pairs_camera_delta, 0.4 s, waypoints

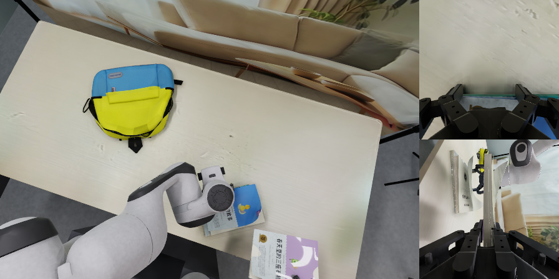R 265 432 769, -43 -83 35, 3 -40 -92, 12. L 16 198 970, -4 15 99, 97 -24 7, 85. Camera 1003, 0 -24 -97

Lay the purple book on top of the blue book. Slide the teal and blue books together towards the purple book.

R: position x=-1 y=+0 z=-1 rotation rx=+0.1 ry=-0.3 rz=-0.2 grip=-12 | L: position x=+10 y=+19 z=-6 rotation rx=+0.1 ry=+1.1 rz=+2.6
